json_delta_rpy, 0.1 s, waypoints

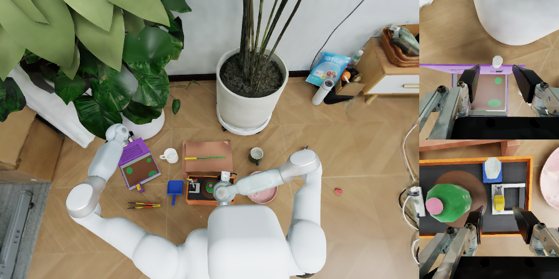R 328 -9 206, 26 -3 -96, -12 -99 -1, 41. L 630 529 302, 38 19 -91, 44 -90 0, 45. Camera 44 59 1506, 41 0 -91, -5 -100 -2

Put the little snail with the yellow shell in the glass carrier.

{"right": {"position": {"x": 8.6, "y": -4.1, "z": -32.2}, "rotation": {"roll": -0.5, "pitch": 0.1, "yaw": 1.2}, "grip": 0.40}, "left": {"position": {"x": -0.2, "y": -0.3, "z": -0.1}, "rotation": {"roll": 0.1, "pitch": -0.5, "yaw": 0.0}, "grip": 0.46}}
